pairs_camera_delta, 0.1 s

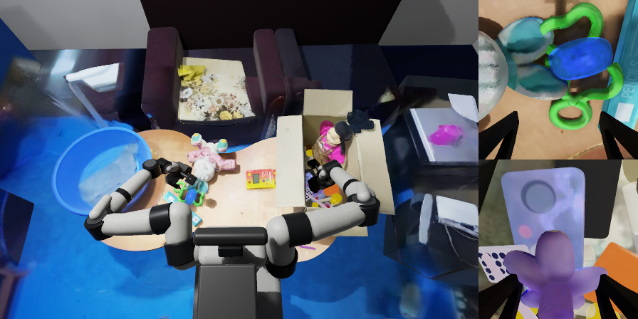R 373 130 1269, -5 40 91, 91 -36 21, 62. L -267 106 1272, 19 54 82, -53 76 -37, 73. Camera 1271, -1 -46 -89

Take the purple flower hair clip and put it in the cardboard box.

R: position x=-1 y=-2 z=+0 rotation rx=+0.0 ry=-0.4 rz=-0.1 grip=-41 | L: position x=-14 y=+5 z=+9 rotation rx=+0.6 ry=-4.9 rz=+2.5 grip=+1
